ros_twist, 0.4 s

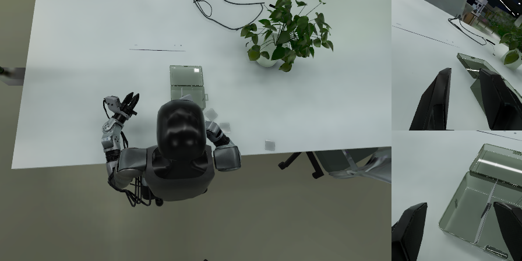R 277 -16 104, 79 40 -47, 45 -89 -2, 62. L 295 169 121, 88 -47 -3, -39 -77 50, 27. Camera -70 53 926, 25 -16 -95, -4 -99 16

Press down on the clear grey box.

right_twist: {linear: {x: -0.025, y: 0.023, z: 0.009}, angular: {x: -0.03, y: -0.19, z: 0.65}}
right_gripper: {position: 0.063}
left_twist: {linear: {x: 0.000, y: 0.000, z: 0.000}, angular: {x: 0.00, y: 0.00, z: 0.00}}
left_gripper: {position: 0.026}
